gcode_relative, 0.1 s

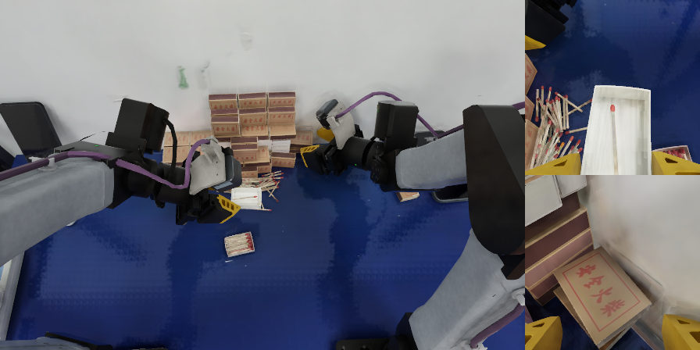R 405 -136 29, 57 64 -51, 74 -67 -1, 52. L 257 29 95, 4 -81 -58, -100 -6 2, 32. Camera 30 -2 604, 46 -4 -89, -4 -100 2

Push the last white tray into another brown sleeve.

T1 G91 G1 X-0.1 Y-1.2 Z-0.1 A0.0 B0.0 C-0.3 S52.2
T2 G91 G1 X0.0 Y0.0 Z0.0 A0.0 B0.0 C0.0 S26.1
